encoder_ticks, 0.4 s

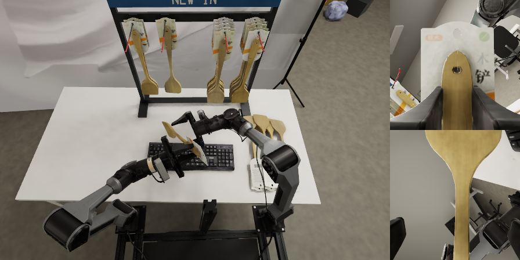R joints 20 109 -79 80 64 16, 286 84 252, -14 93 -34, -52 -36 -78, 99. L joints -31 62 -23 50 -65 12, 163 32 357, 25 -94 25, -54 -35 -77, 27. Camera -146 24 1016, 51 0 -86, 0 -100 0
2270,3292,1149,2954,2777,2232,99,1699,2755,1781,2615,1309,2182,27

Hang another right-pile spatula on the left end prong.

2207,3209,1218,2812,2790,2215,100,1734,2752,1789,2517,1300,2180,0
